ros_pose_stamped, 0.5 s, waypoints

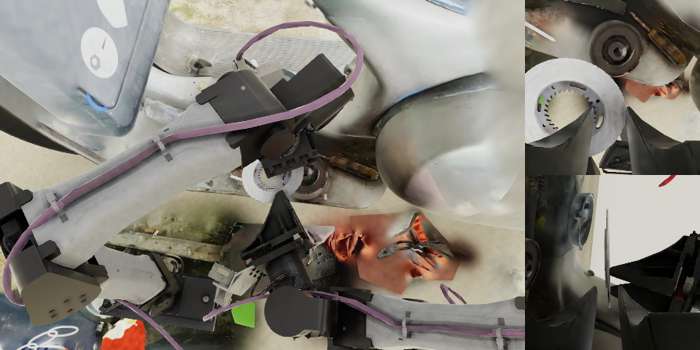R 159 17 170, 86 50 -13, 2 23 97, 20. L 231 7 186, 43 -2 -90, 38 -90 20, 31. Camera -14 -10 736, 36 10 -93, 13 -99 -6
right_pose: {position: {x: 0.1593, y: 0.0170, z: 0.1704}, orientation: {x: 0.312, y: 0.684, z: 0.538, w: 0.381}}
right_gripper: {position: 0.0198}
left_pose: {position: {x: 0.2309, y: 0.0068, z: 0.1857}, orientation: {x: 0.952, y: 0.212, z: 0.213, w: 0.059}}
left_gripper: {position: 0.0313}

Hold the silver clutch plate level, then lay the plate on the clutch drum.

right_pose: {position: {x: 0.1592, y: 0.0165, z: 0.1709}, orientation: {x: 0.315, y: 0.681, z: 0.539, w: 0.383}}
right_gripper: {position: 0.0000}
left_pose: {position: {x: 0.2310, y: 0.0069, z: 0.1858}, orientation: {x: 0.952, y: 0.212, z: 0.213, w: 0.059}}
left_gripper: {position: 0.0000}
